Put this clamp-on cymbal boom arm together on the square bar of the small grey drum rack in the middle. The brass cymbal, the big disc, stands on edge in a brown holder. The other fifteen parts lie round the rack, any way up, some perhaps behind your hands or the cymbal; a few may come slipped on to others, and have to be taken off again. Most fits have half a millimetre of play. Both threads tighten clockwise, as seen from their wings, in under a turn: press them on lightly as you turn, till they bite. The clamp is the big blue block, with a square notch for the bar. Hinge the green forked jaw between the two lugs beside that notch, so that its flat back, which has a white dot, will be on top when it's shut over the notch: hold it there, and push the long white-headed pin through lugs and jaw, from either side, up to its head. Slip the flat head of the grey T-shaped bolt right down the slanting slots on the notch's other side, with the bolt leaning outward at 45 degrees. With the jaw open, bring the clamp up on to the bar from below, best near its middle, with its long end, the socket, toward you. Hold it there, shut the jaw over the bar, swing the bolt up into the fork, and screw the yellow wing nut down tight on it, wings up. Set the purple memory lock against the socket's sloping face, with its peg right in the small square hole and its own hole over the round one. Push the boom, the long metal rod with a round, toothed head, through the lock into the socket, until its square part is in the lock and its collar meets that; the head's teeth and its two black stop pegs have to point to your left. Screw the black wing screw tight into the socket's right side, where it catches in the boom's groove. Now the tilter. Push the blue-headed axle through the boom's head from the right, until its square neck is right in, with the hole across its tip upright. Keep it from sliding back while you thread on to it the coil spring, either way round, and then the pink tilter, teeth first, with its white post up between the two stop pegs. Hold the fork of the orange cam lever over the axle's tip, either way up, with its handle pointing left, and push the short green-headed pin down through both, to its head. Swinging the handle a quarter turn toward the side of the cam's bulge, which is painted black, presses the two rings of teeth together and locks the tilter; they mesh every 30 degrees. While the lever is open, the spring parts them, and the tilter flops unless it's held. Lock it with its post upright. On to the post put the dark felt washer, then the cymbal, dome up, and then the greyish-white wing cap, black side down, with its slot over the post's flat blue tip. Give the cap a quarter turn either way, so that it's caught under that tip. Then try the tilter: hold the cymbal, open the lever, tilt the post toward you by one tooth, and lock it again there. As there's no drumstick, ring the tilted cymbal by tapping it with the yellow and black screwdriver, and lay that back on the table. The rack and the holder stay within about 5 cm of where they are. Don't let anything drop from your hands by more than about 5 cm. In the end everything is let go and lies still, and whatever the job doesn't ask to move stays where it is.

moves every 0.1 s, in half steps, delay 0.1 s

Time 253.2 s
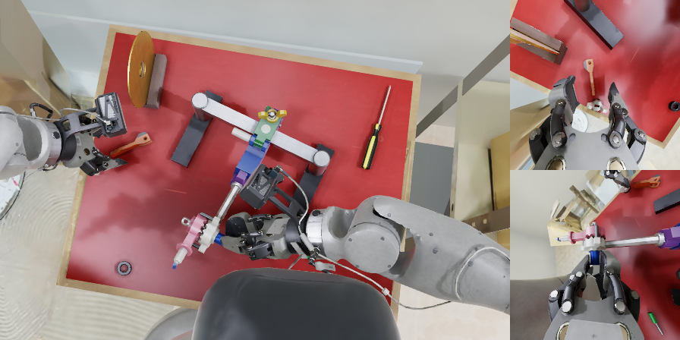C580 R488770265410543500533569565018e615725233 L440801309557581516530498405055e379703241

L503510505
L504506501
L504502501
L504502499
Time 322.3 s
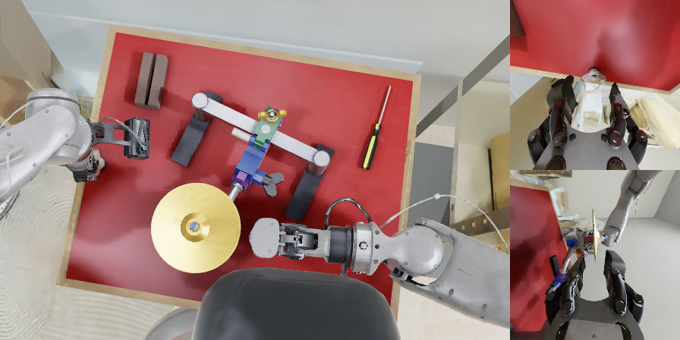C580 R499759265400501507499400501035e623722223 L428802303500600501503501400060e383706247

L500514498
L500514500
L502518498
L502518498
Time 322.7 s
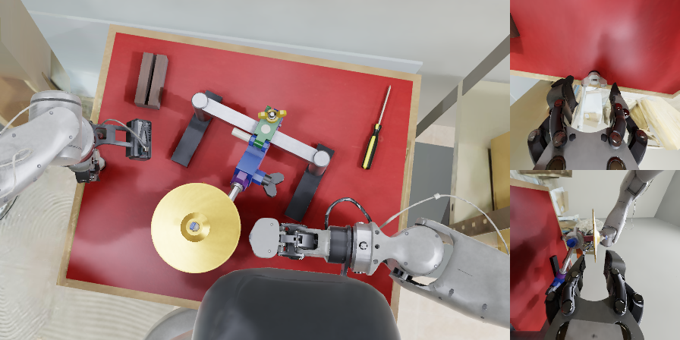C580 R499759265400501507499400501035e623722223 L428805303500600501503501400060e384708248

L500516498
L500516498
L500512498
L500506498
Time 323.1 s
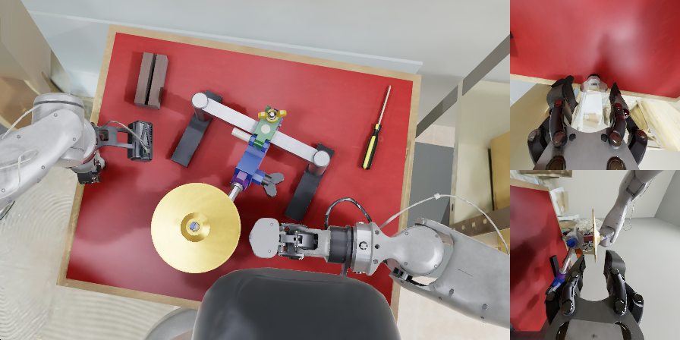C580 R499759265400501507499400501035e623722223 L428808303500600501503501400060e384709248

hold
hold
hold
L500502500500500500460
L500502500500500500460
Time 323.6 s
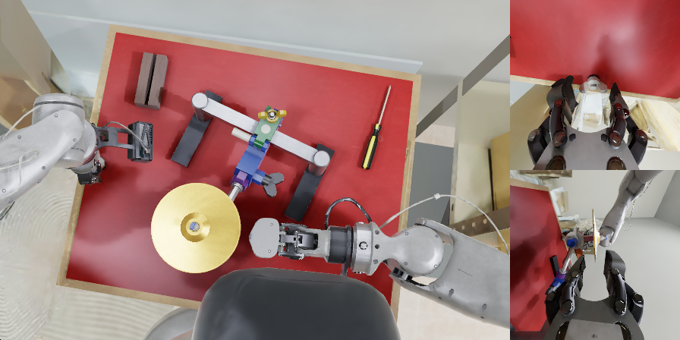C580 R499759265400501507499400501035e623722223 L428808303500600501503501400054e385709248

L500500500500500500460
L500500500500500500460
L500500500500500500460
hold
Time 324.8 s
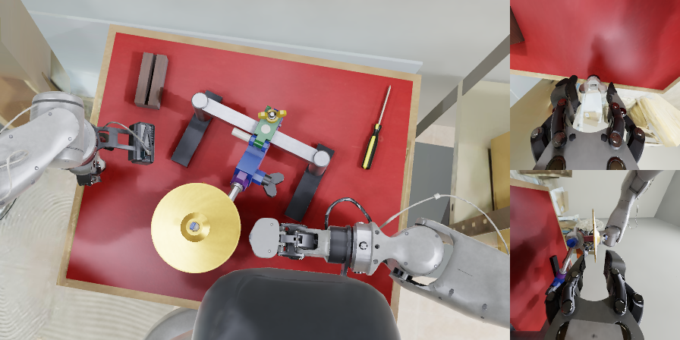C580 R499759265400501507499400501035e623722223 L431798300500600499501499400048e382705247

L546396475504514499490
L549398473504514499490
L553400472503514497490
L554404467503514497490
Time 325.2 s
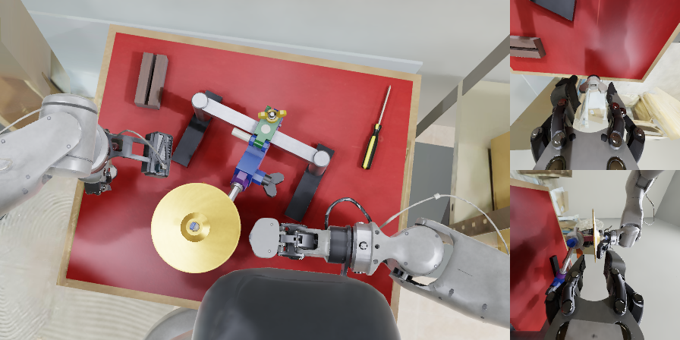C580 R499759265400501507499400501035e623722223 L441778293501600500491500400048e381699246

L556408467504516499490
L562412464504518499490
L567414462503518497490e517448531
L570420458503520497490
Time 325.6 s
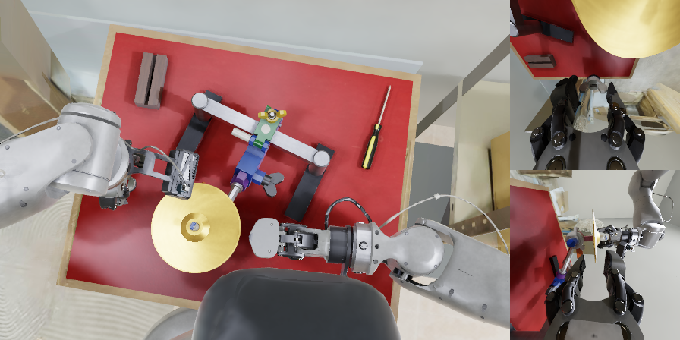C580 R499759265400501507499400501035e623722223 L452760285503600500481501402048e383694249

L570424456504520499490
L565442459504520499490
L552460468504518501490
L542474470502514502490e530458526
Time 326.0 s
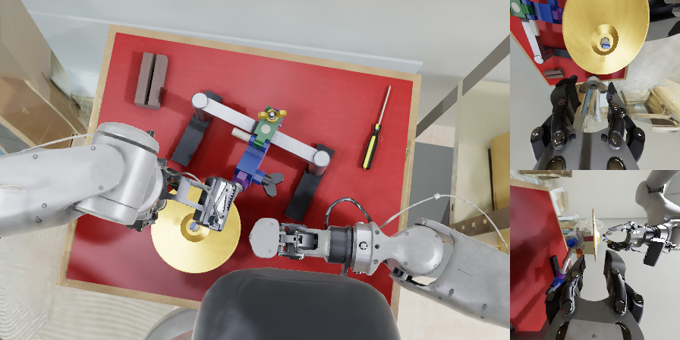C580 R499759265400501507499400501035e623722223 L466747277504600501469502405048e388684256

L536480476502510500490e527458519
L529490481502508500490
L523498483502508500490
L519502483500508500490
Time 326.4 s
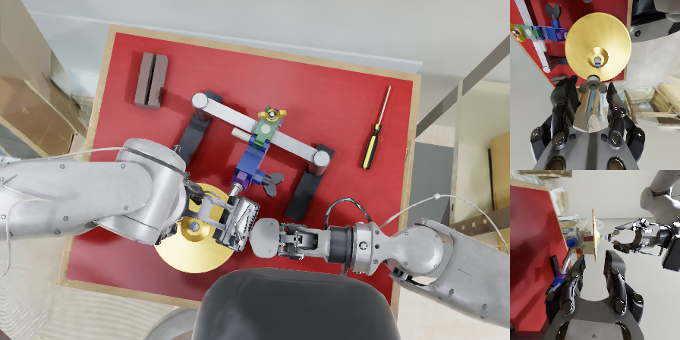C580 R499759265400501507499400501035e623722223 L473744272504600502463503407048e393677261

L516500488e517464504
L514500491e516456500
L509498494502504502490
L510500492
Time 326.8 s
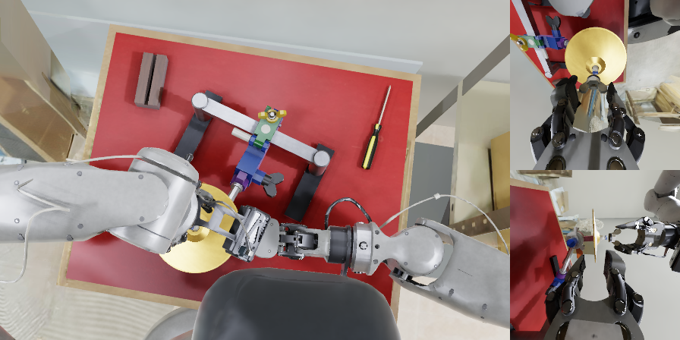C580 R499759265400501507499400501035e623722223 L476745270505600502460504408048e396672262

L512502489500504500490
L508500492e514464497
L505500495e509464494
L496498501
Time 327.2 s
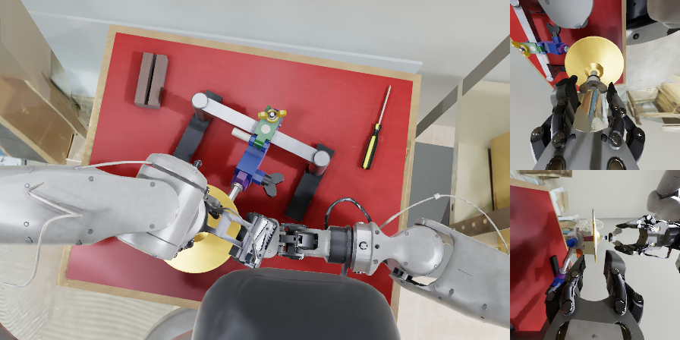C580 R499759265400501507499400501035e623722223 L478745269505600502458504409048e399669263

hold
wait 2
L500502498
L500504500500498500490
L500510500
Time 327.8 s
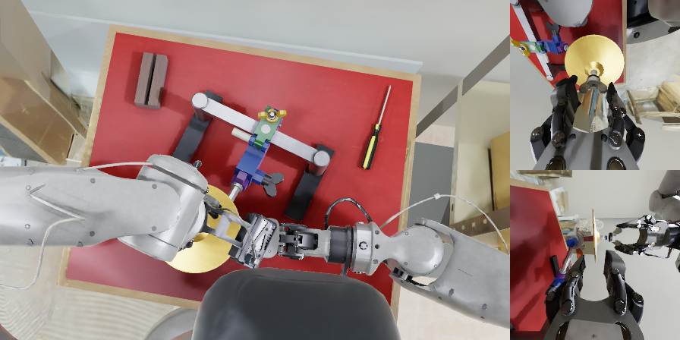C580 R499759265400501507499400501035e623722223 L478745269505600502458504409048e399667262

L500516500e510480500
L500518498e512476499
L497516503
L500516500
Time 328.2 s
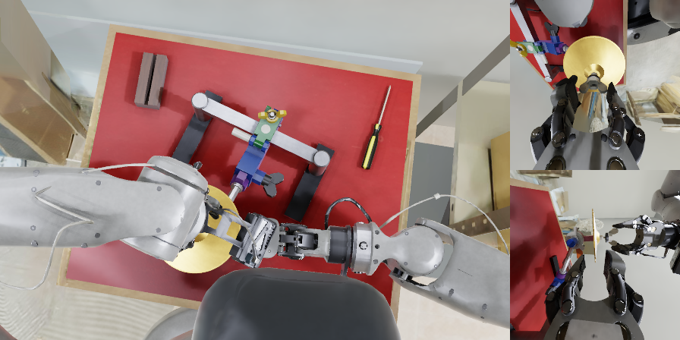C580 R499759265400501507499400501035e623722223 L478748269505600502459504409048e400665262

L500516500
L500512498
L500512498e511490502
L502514500e511488504
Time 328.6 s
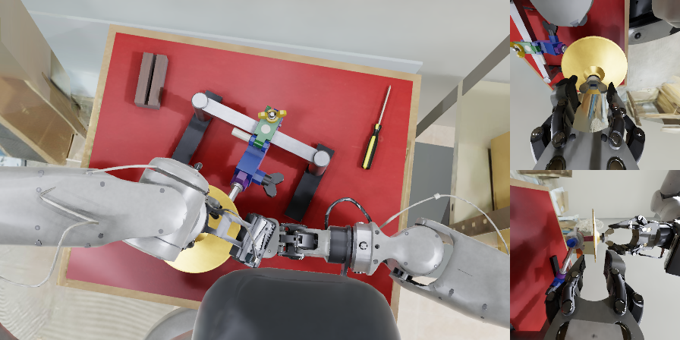C580 R499759265400501507499400501035e623722223 L478751269505600502459504409048e401665263

L498512502
L500506500
hold
hold
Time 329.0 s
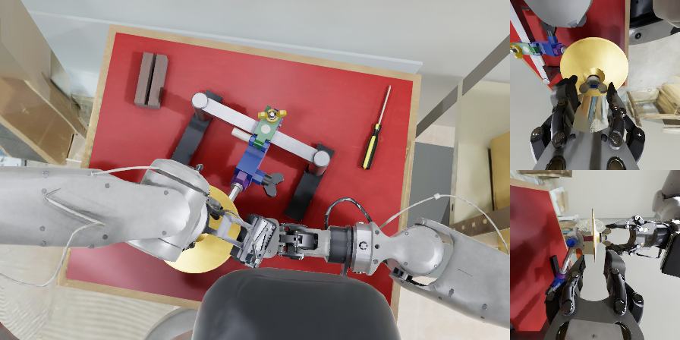C580 R499759265400501507499400501035e623722223 L478752269505600502459504409048e402664263

hold
L500502500498464500490
L500500500496428501490
L498500500496418501490
L498500502496418499490
L498500500498416498490
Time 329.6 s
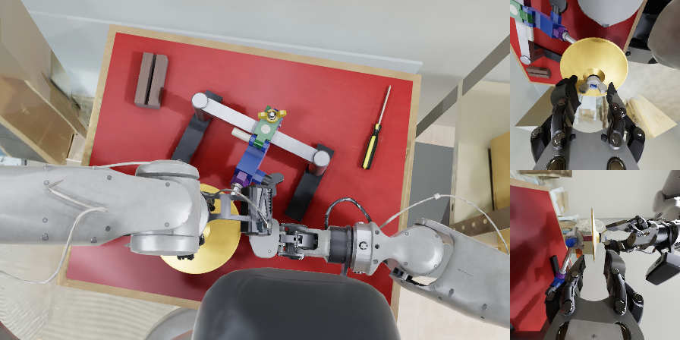C580 R499759265400501507499400501035e623722223 L479752268504600502507502400048e402664263

L498500500498416498490
L500500500496418499490
L502500500496416499490e489532507
L502500500495416497490e485540507
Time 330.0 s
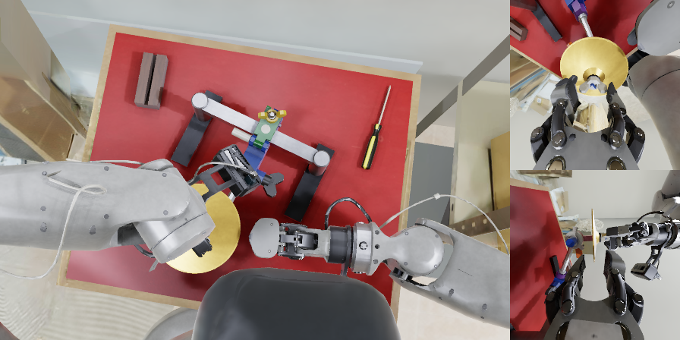C580 R499759265400501507499400501035e623722223 L478752268503600502565500424048e401665263

L503500497495418495490
L502500500498454498490
L495500503500486502490
hold
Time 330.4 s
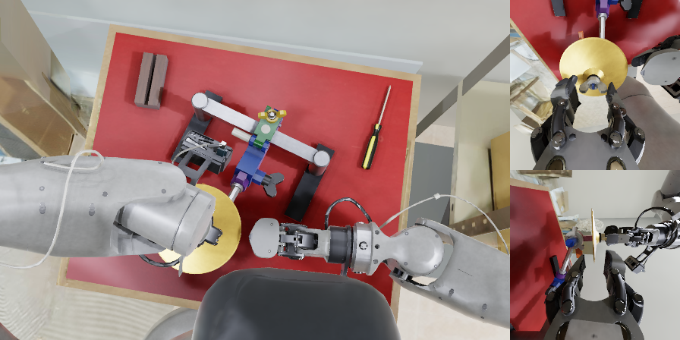C580 R499759265400501507499400501035e623722223 L479753268503600501591497459048e401665263

hold
hold
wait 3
L500500500500500500514
L500500500500500500512
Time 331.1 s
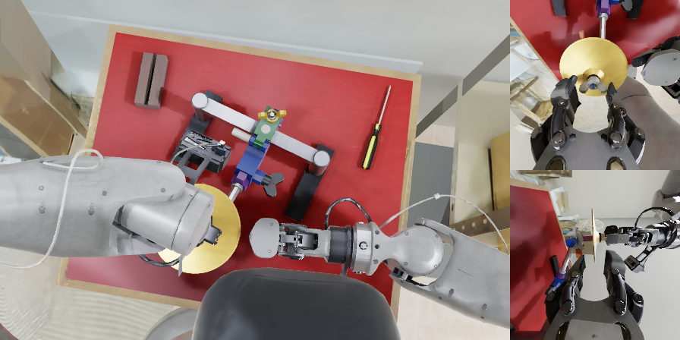C580 R499759265400501507499400501035e623722223 L479752268504600501591497459049e401665262

L500500500500500500510
hold
hold
hold
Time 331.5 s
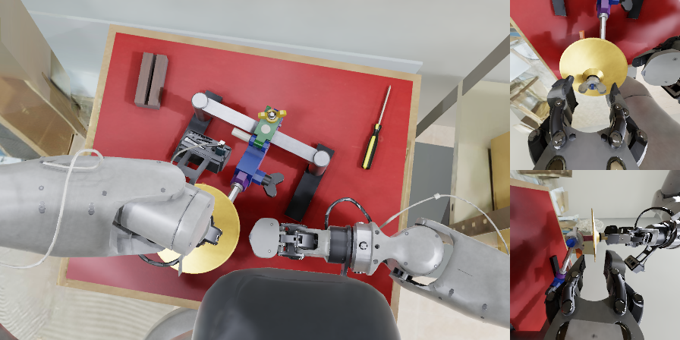C580 R499759265400501507499400501035e623722223 L479753268504600501591497459059e401664262

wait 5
R484502503502494500484 L500476500
R468504505504488499484 L498454500
R466502505504492499489 L507456529489500505500
R472498504 L512468553476502512500e560446513
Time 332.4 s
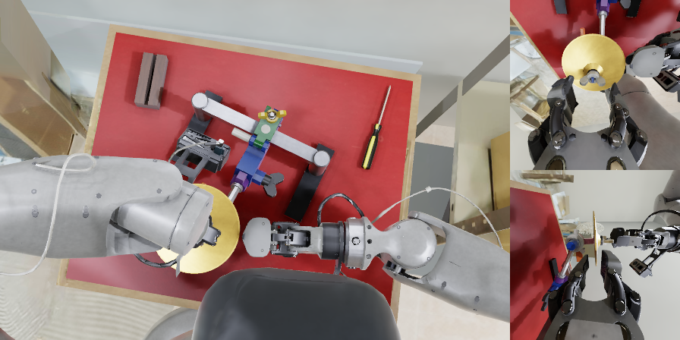C580 R495760265400501503499400499021e621724226 L479747268503600498591497459059e402662262

R478500501 L514498571472500514500e585458532
R478500501 L512520571471500517500
R486500501 L506522544480498511500
R494500501 L504532538482500510500
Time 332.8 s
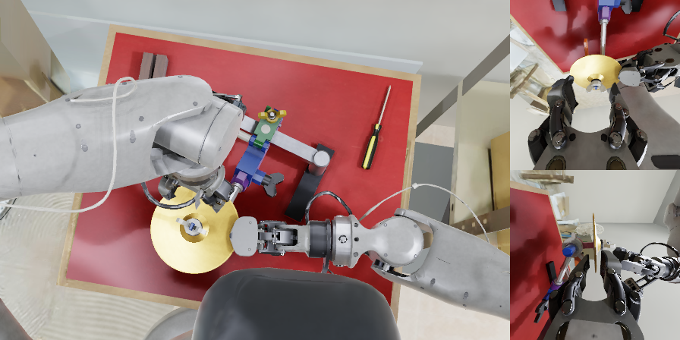C580 R491760266400502502498400499020e618725229 L481747280495598479591496458059e416656267

L507544541476502512500
L508548543478500511500
L506550538481500508500e574530531
L508552535481500508500e576532526
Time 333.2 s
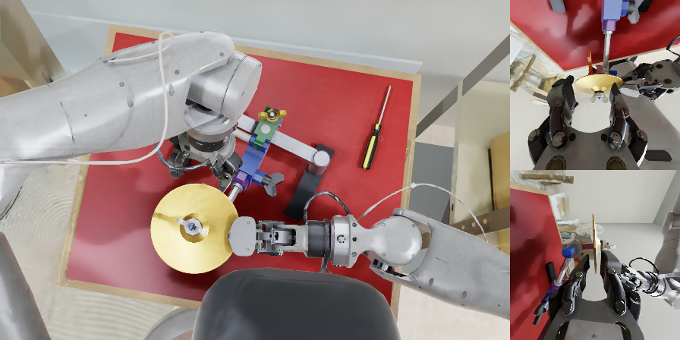C580 R491760266400501502498400499020e618725229 L483754287489593464590494458059e428662274

L503550530484500510500
L503542524488500509500
L503528516493500506500
L501524504e531508503
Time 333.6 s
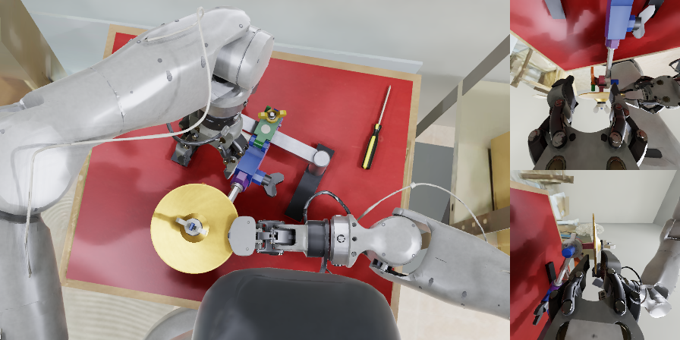C580 R491760266400502502498400499020e618725229 L484762293484588455591495458059e440668278

L497524497497500503500e527498500
L493522497
L498518498
L499516496
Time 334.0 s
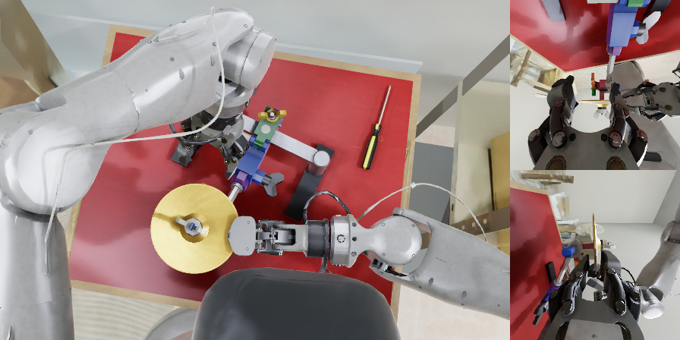C580 R491760266400502502498400499020e618725229 L484766293483587454591495458059e444670279

L499516496498500500500
L497516497e522498499
L499514496e526494498
L496506501
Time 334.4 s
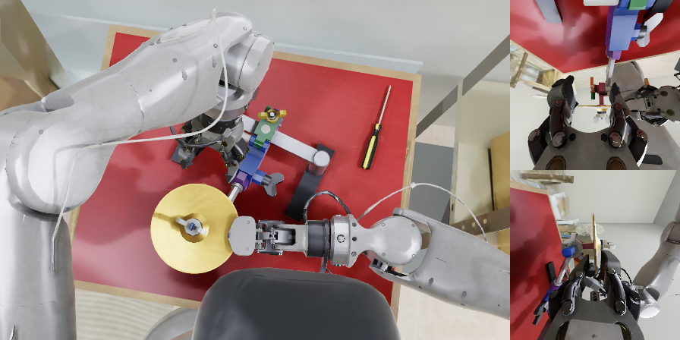C580 R491760266400502502498400499020e618725229 L484769292484586452591494459059e445670279

hold
hold
hold
R500500500500498498480 L500502500498502500460
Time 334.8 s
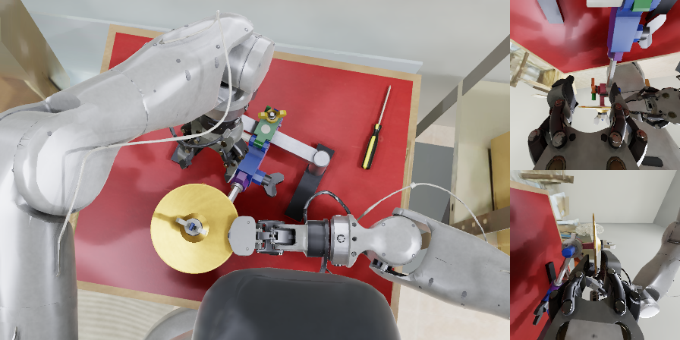C580 R491760266400502502498400499020e618725229 L484769292483587453591495459059e447670279

R500500500500498498480 L500502500498502500460
R500498502502500500490 L497506495500500502469
L493512489500500502489
L493514485e509492496
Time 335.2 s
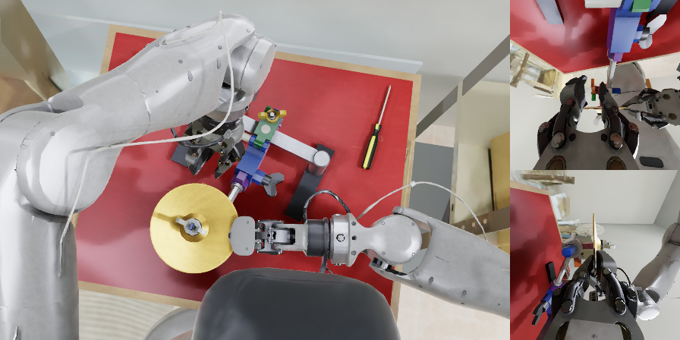C580 R491760266400502502498400498004e618725230 L484770292483586453590495458018e447670279

L491514488e509490496
L492506492
L494506493
L496508491
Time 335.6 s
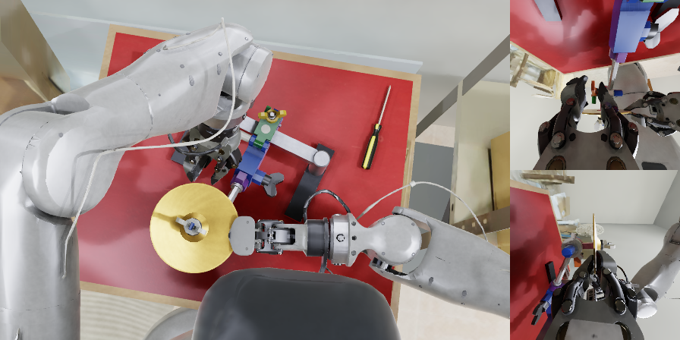C580 R491760266400502502498400498004e618725230 L483772290482586453590495458017e448669278

L496508491
L494508491
L493510489e508494498
L493510489e510494498
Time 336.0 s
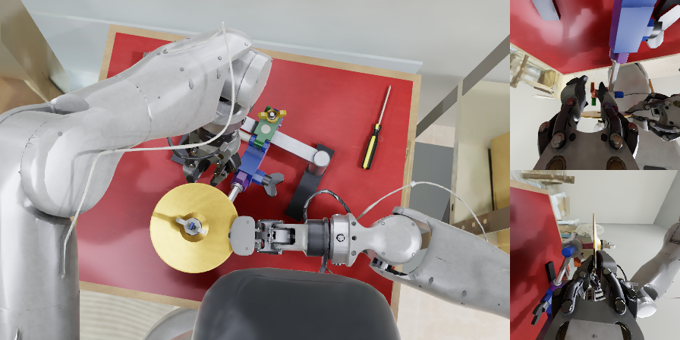C580 R491760266400502502498400498004e618725230 L482774288483586453590495458017e448669278

L495504495
hold
hold
hold
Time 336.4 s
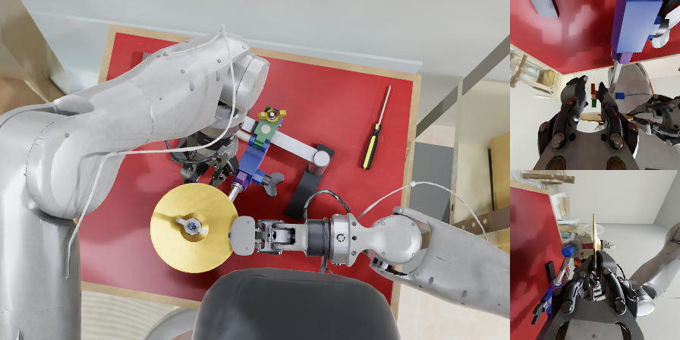C580 R491760266400502502498400498004e618725230 L481775287482586453591495458017e448668278

L496500501
L491500504
L483502506498486500500
L477502509498470498500
L473504508498462498500
L473504506496460499500
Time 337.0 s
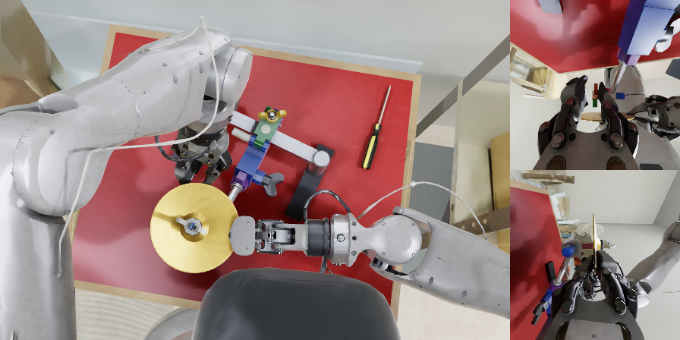C580 R491760266400502502498400498004e618725230 L479775288489586450595494470017e444668278

L472504502496462501500
L469504501496462501500
L473502498498462498500
L473502500498462498500
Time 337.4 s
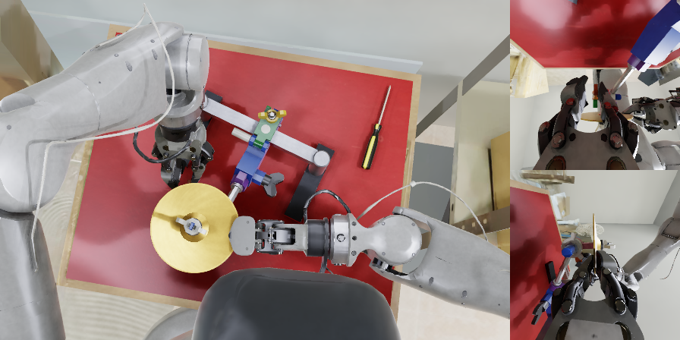C580 R491760266400502502498400498004e618725230 L474776289504585447600494497017e434668278

R498500500 L474502495498462498500
L474502494498462498500
L474500492496462499500
L475502491496462499500
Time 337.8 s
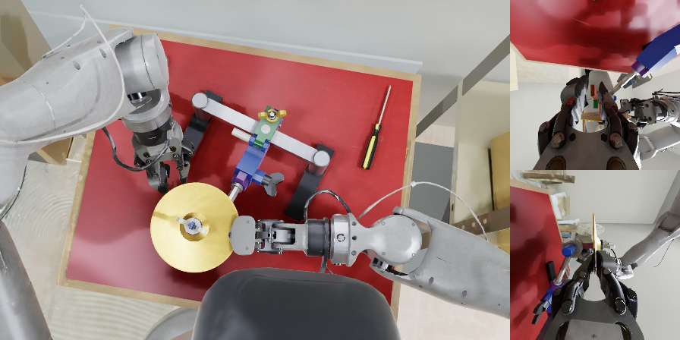C580 R491760266400503502497400498004e618725230 L469776288519584449597493524017e423668275

L475502489498462498500e424510472
R496498499 L477502487498462498500e423510468
R496498501 L482498485497462497500
L482498485495462497500
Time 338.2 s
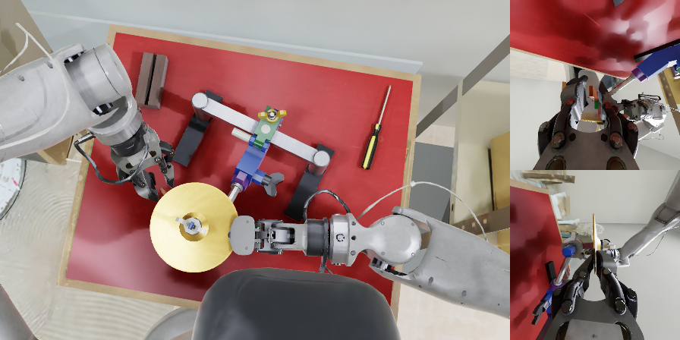C580 R490760266400503502497400498004e618725230 L465777286532583454587493549017e409669270

L480500484496462499500
R498498500 L482502482498462498500
L491500486498478498500
L491500488498480498500
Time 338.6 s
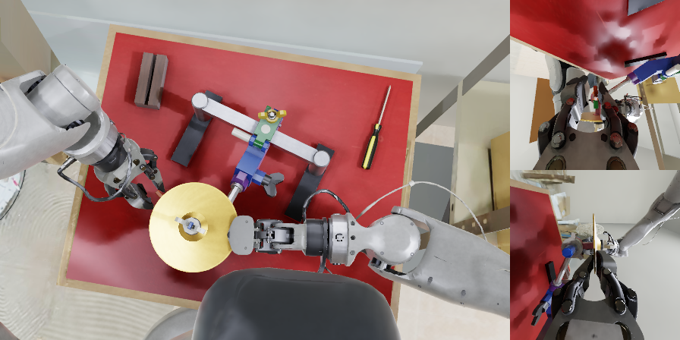C580 R490760266400503502497400498004e617725230 L461777283544582463572494570017e398670262

L492500490498476498500
L488500484498476498500e475492473
L494498491500488500500e495486489
L494500493498488500500
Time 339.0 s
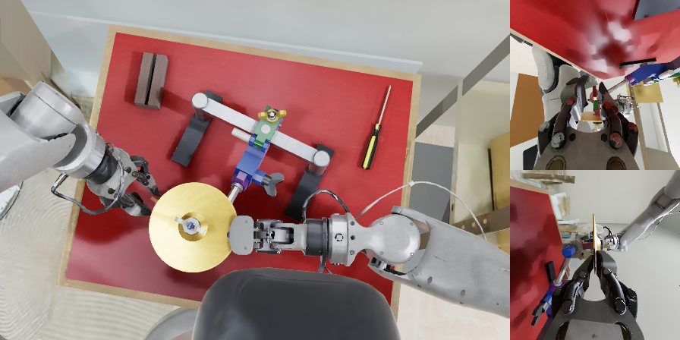C580 R490760266400503502497400498004e617725230 L460777281549581468561494579017e393670257

R498498500 L496500491498482500500
L493502487498478498500
L495500489500482498500
L497500495500492498500
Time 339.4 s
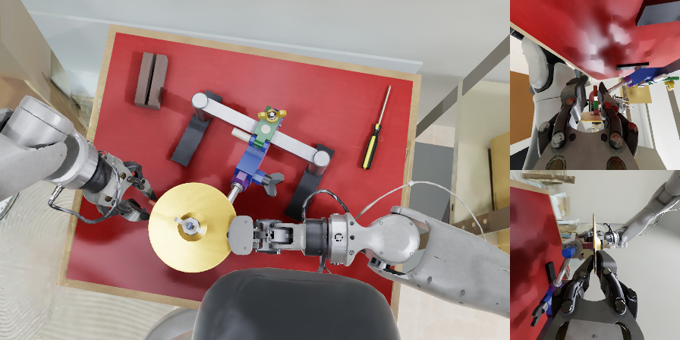C580 R490760266400503502497400498004e617725230 L459778279552581474551495586017e390669254

hold
hold
hold
hold
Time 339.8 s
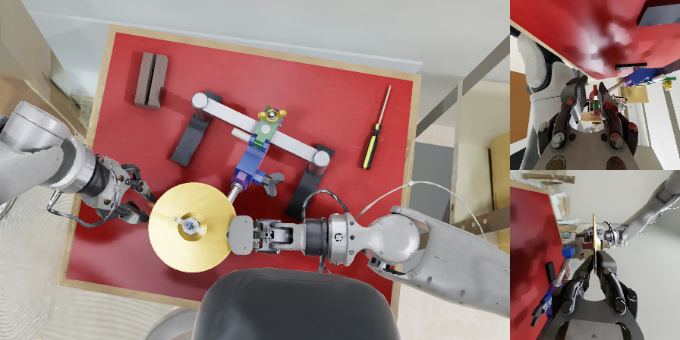C580 R490760266400503502497400498004e617725230 L458777279554581475549495587017e388670252

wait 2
R497500495513498493496
R493500487528498488496
R494500483533498484496
R496500482531498485496
R497502484529498485496
